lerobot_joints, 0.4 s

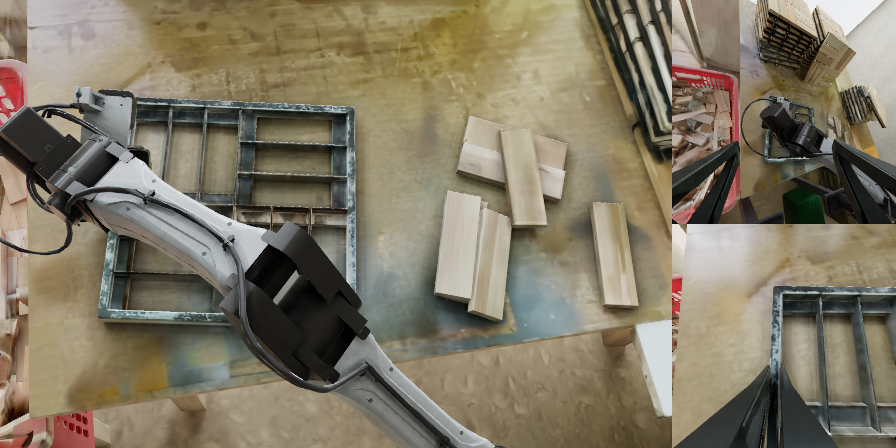R joints 53 154 138 -49 30 49, 426 203 32, 61 0 -79, -3 -100 -2, 11. L joints 41 78 97 -82 46 16, 279 309 353, 70 -35 -62, 1 -87 50, 98. Camera -2 4 852, 38 -9 -92, -3 -100 8
{"right_j1.pos": 53.2, "right_j2.pos": 154.2, "right_j3.pos": 138.0, "right_j4.pos": -49.0, "right_j5.pos": 29.7, "right_j6.pos": 48.9, "right_grip.pos": 11, "left_j1.pos": 40.8, "left_j2.pos": 78.1, "left_j3.pos": 97.0, "left_j4.pos": -82.3, "left_j5.pos": 46.2, "left_j6.pos": 16.1, "left_grip.pos": 100}

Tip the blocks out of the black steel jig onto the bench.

{"right_j1.pos": 52.8, "right_j2.pos": 157.1, "right_j3.pos": 138.0, "right_j4.pos": -43.3, "right_j5.pos": 32.9, "right_j6.pos": 44.7, "right_grip.pos": 0, "left_j1.pos": 40.8, "left_j2.pos": 78.1, "left_j3.pos": 97.0, "left_j4.pos": -82.3, "left_j5.pos": 46.2, "left_j6.pos": 16.1, "left_grip.pos": 100}
